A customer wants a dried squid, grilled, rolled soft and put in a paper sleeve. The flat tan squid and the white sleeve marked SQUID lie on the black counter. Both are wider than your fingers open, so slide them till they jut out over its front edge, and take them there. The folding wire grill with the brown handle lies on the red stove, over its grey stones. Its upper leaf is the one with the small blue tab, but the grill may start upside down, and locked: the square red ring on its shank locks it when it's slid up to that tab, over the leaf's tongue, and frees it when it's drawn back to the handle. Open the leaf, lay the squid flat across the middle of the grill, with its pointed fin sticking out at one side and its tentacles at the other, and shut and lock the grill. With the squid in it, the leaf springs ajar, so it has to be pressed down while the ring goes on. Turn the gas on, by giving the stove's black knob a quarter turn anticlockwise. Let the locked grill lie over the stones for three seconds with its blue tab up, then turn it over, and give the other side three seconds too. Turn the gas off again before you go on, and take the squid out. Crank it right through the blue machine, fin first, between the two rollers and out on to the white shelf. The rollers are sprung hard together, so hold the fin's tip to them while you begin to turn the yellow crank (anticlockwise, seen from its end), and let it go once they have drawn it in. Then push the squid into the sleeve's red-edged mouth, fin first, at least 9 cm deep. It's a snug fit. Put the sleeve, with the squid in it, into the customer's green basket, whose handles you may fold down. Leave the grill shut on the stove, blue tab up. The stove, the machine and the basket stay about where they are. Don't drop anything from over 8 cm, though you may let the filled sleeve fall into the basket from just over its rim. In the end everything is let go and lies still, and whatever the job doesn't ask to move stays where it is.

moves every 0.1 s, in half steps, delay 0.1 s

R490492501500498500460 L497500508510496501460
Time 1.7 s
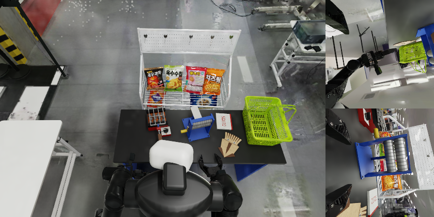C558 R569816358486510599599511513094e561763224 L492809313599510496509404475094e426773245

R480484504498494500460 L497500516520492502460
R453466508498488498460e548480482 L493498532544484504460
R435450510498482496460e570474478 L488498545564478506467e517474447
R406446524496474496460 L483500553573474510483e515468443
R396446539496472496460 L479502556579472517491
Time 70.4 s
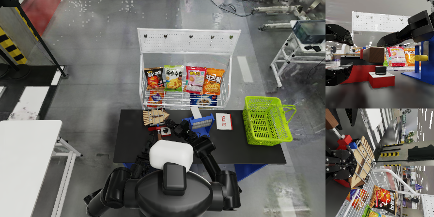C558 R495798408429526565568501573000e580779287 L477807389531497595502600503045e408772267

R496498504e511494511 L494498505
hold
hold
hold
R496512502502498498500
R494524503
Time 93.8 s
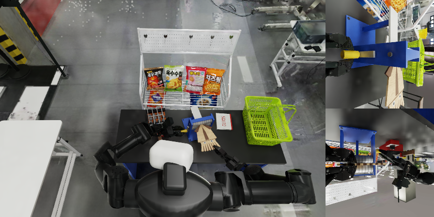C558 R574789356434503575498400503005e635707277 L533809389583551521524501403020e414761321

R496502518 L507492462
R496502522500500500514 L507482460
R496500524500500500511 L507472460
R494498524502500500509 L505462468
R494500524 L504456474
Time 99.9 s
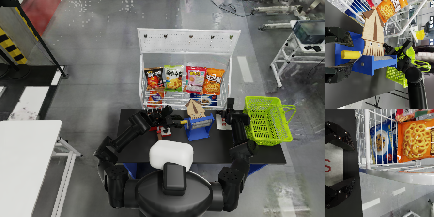C558 R614831446505577564600500492070e597745328 L531787397583551520524500403039e415758326

R498498480494498501500 L451482492
R497498470492498501500 L437476486
R492500455488494501500 L450482500485490491484
R485500446484490501500 L471492510468480479484
R483498436480486500500 L490504519456470470488
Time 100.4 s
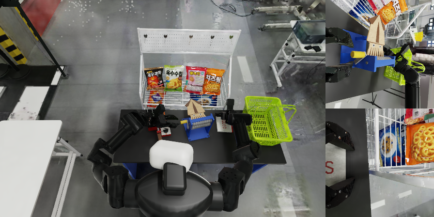C558 R611832437502583556600500496070e602745325 L520782396586547520530487405029e411759322

R480498428480484500500 L502506526451468466495
R483498422478484498500 L508510525449468465500
R483502418478484498500 L508510529451468466500e565554472
R485500420484484499500 L512510525449470463500e573552472
R489500419488482499500 L514512527449470463500
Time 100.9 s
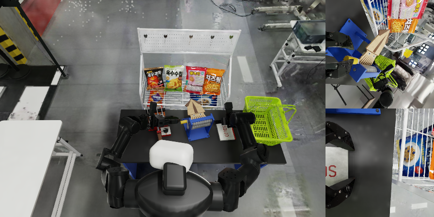C558 R606832417495592540599501511070e610743317 L523784403591530528541437434025e423769316

R493500417494482497500 L518512528449474461500
R493498417498484498500 L524514524447478459500
R495502415500484500500 L528518525447480459500
R497500417500484500500 L532520525449480459500
R502500414498484500500e538482427 L528518521455484464500e531506495
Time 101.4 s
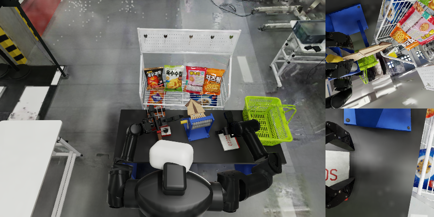C558 R604832396490593536597500525070e622740301 L530787410592512537521405479025e439776312

R501500416500482500500e536474429 L527516516459486468500e516502497
R505500420500484500500 L517520510473492482500
R507500420498486500500 L514512503483496486500
R506500428500486500500 L504506502493498493500
R508500434500488498500 Le474496504
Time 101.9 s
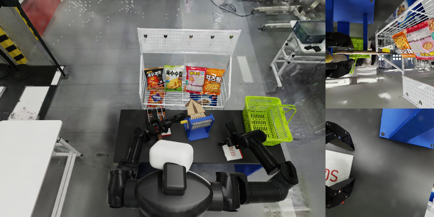C558 R605831377485592535592500539070e630731287 L534789412591504542504400501025e444777312

R507502440498490498500 Le465496505
R506502450498490500500 L501506494
R507500462498492500500 L500500496
R507502466498494500500 L498500502
R502502476 L496502502e473494506
